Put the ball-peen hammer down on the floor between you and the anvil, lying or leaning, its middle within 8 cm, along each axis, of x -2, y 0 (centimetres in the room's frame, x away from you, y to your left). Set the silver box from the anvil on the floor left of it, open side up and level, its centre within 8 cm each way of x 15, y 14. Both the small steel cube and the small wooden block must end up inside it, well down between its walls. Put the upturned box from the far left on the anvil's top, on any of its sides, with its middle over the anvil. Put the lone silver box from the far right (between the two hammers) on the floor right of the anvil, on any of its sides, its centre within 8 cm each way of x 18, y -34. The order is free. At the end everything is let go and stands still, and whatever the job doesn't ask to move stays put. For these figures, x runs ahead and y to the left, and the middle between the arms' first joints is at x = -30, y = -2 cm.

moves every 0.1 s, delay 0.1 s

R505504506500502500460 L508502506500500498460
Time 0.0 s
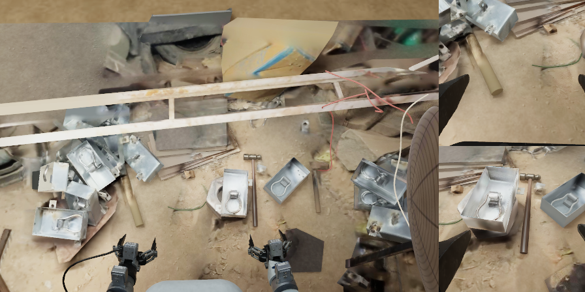C567 R547829306484561577598500520102e579754165 L444832300507561579599503488102e420754160

R509509513499503500460 L515505511499500496460
R514513519498505500460 L523507516498500493460
R517514522499507501460 L527507520498500492460e495521521
R517514523499508501470e497521519 L529507522498500491471e493522523
R517516523498509500482e500521521 L528508521498501491484
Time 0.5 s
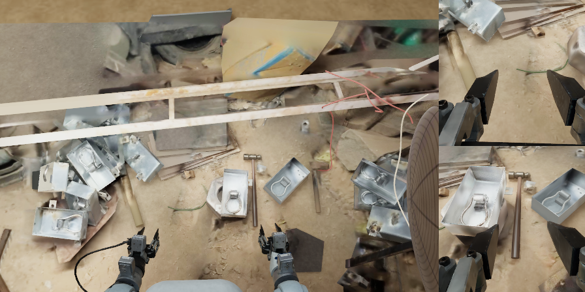C567 R553835313490563577599502512044e576761170 L453834306513563577599493489043e421762166

R515515523498508500494 L527508520498501491495
R514515523498507501500 L528509520498500491500
R516515523498508501500 L528508521498500491500e497520526
R517515523498508501500e500518524 L529508521497500491500e492518528
R516515523498508501500e504516526 L527509521497501492500
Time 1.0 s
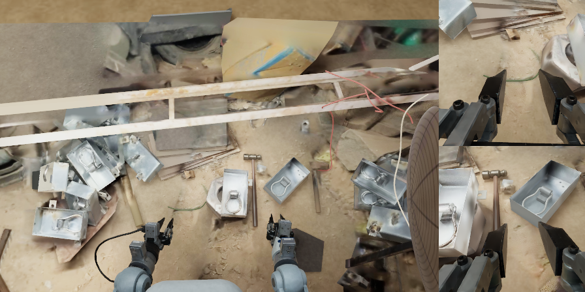C567 R561842324501566575600503497033e574771180 L468837316524563574597476489032e422772177

R516515523498507500500 L529509521498501491500
R514515523498508500500 L528509520499500494500
R516515523498508501500 L528509520499500497500e496514528
R516515523498508501500e504513528 L528509520499500500500e492514532
R518515523498508500500e509511530 L528508520499501503500
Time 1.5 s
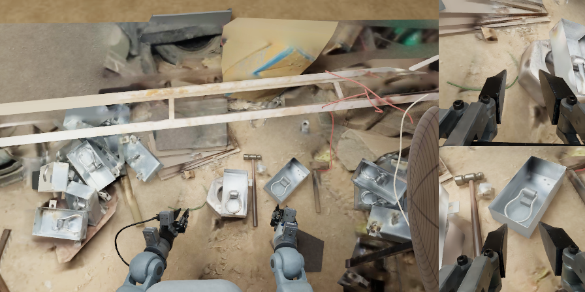C567 R569850334510569571598504483033e572779193 L481841326530563572594466491032e424780190

R514515523498507500500 L530508519498501503500
R514515522498508501500 L528508519498501504500e505513534
R514515521498508501500e500509528 L525507519498500505500e499511536
R515514521498508501500e505507529 L525507518499501506500
R514512520498507500500 L525506516498501505500
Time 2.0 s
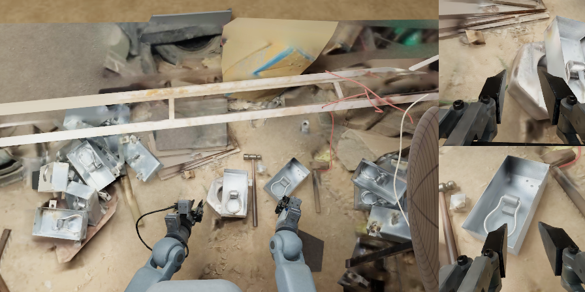C567 R578858345520572566594504467033e572784208 L495846336524567570596475491032e427787207

R512512518498507500500 L523507515498501505500
R511512517498508501500 L521505515498500505500e502506534
R511511516498508501500e502504527 L520506514498500505500e497504537
R510510515498508501500e506502527 L518504514499502506500
R510509515498507500500 L517505512498501505500
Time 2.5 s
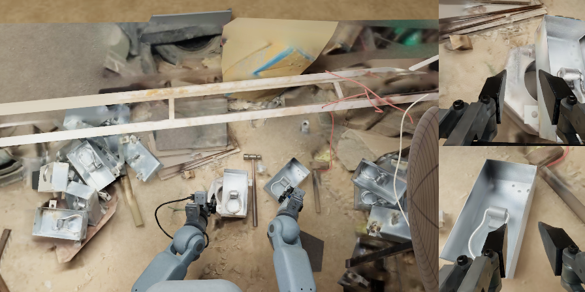C567 R583863352528575561589503455033e570787219 L504849342518571567598483492032e432790221

R507508513498508500500 L516505511498500505500
R507508512498508501500 L514505510498500506500e502500531
R507507511498508501500e501500524 L513504509498501506500e496499533
R508506510498508501500e505499523 L511502510499502506500
R504502508499504500500 L507502505499500503500
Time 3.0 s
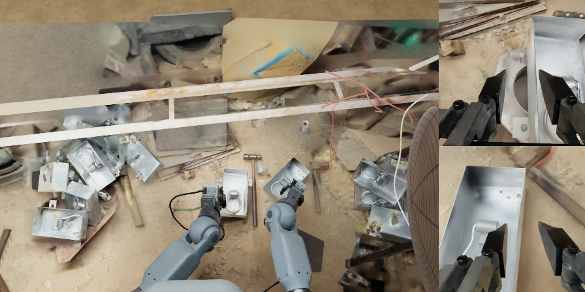C567 R587867358535577553582502443033e569788230 L511851347511575565599492492032e436790233

R501502506499504500500 L506502503499500503500e497498519
R501504504498506501500 L505502504498500505500e494496525
R501502504499505501500e503498513 L504499505500501504500
R503501504499505500500e506497514 L505500504499501503500
R504502504498506500500 L505503502498500504500e500496520
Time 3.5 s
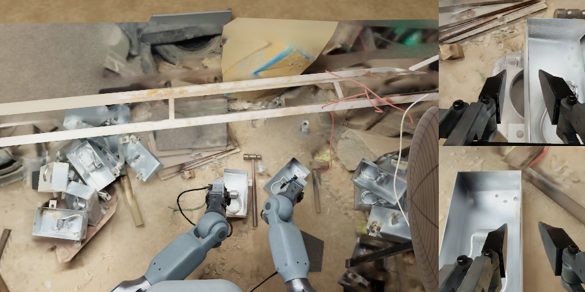C567 R589869360540579547576501435033e568788238 L513853349506577563600499492032e437789243

R501503507498506501500 L507501505499500504500e498495525
R502503507499504501500 L506500506500501504500
R502502504e505498509 L502501503
Re507498504 L502500500e498498506
Le497498505
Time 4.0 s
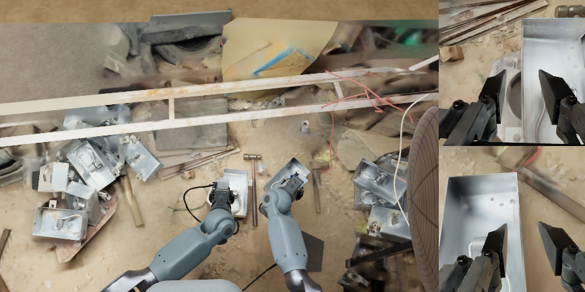C567 R590870361541580543572501430033e568788243 L515853350503578562600502492032e438788248

hold
hold
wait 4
R500505500 L500507500
R500511500 L501514500
R499515500 L500518499e493496512
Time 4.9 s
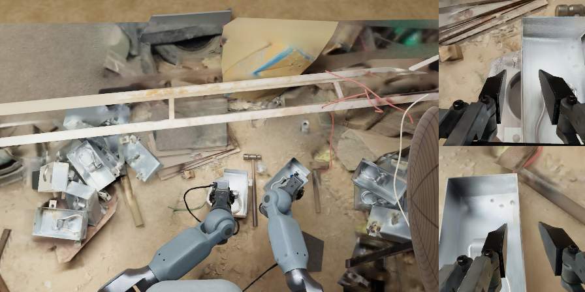C567 R590871362541580544572501430033e569787244 L515855350503578562600503492032e437787250

R499515500 L501517499e492495515
R499514500e506497509 L499512501
R500512500e508497509 L500511499
R501507500 L501506499
R500505500 L502505500e495496510
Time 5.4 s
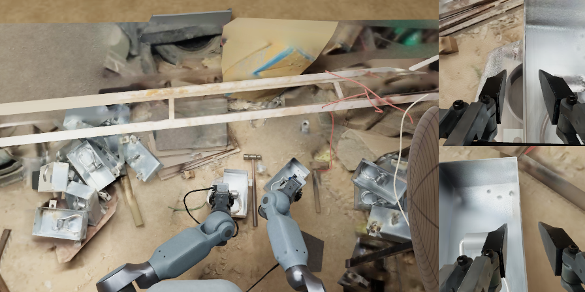C567 R590878362542580543572500430033e570787246 L515861350503579562600503492032e435786254

R500506501 L503506500e495495512
R499504501 L499504501
R499504500e506497506 L499505500
R499505501e507497507 L500506500
R501503500 L500505500
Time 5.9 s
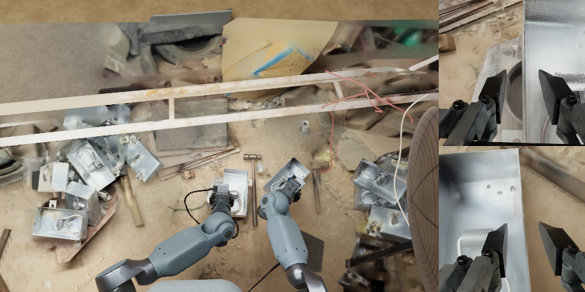C567 R589880362541580543572501430033e571786248 L515864350503578562600503492032e434785257

R500504500 L502502500e496496509
R500506500 L503500500e495495511
R500504500
R498502500
hold
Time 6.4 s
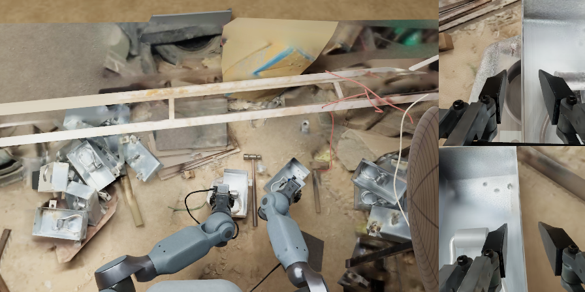C567 R590882362542580543572500430033e571786249 L516865350503578562600503492032e433784259

hold
hold
hold
R500499501500500500467 L500500499500500500467
R500499500500500500467 L500499500500500500467
R500499500500500500478 L500499500500500500479
